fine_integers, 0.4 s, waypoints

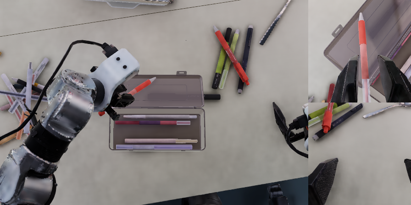R 275 -320 35, 89 13 -44, 22 -97 15, 82. L 329 8 62, 10 -51 -85, -85 -50 19, 24. Camera 142 -15 844, 20 -3 -98, -15 -99 0
27535,-31991,3483,26289,4130,16546,8193,32855,840,6212,23600,-12735,4825,2356

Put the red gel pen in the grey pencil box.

27536,-31989,3487,26290,4127,16549,8196,33008,833,3966,23653,-12854,4987,2400
